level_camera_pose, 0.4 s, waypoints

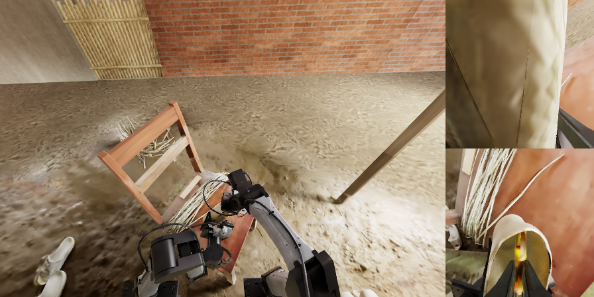R -2 715 320, -41 88 22, 90 44 -7, 8. L -53 792 311, -1 4 100, 80 60 -2, 60. Camera 881, -2 74 68, 100 2 0
R499679330459588522590544493008 L487698328499504600580560498060

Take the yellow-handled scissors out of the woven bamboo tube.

R500680330459589520590543492003 L487698328499504600580560498058
